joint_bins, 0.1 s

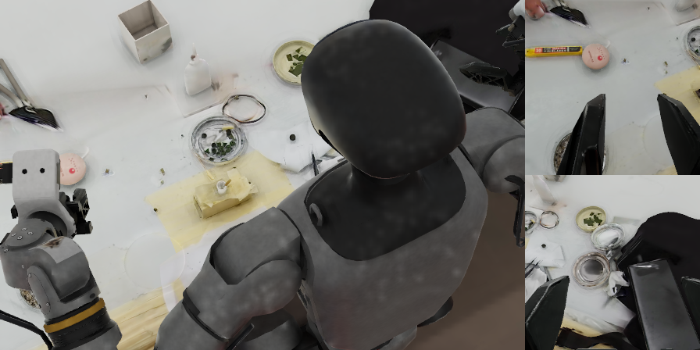R joints 23 -34 -68 -45 17 68 82, 162 -280 192, 74 32 -59, 35 -93 -6, 82. L joints 19 65 50 -26 -43 66 -51, 230 288 164, 66 -33 -67, -40 -92 6, 36. Camera -257 262 1068, 40 -20 -89, -45 -89 0

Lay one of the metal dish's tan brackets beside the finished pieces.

128 128 128 128 128 128 128 255 127 140 111 145 135 115 120 38
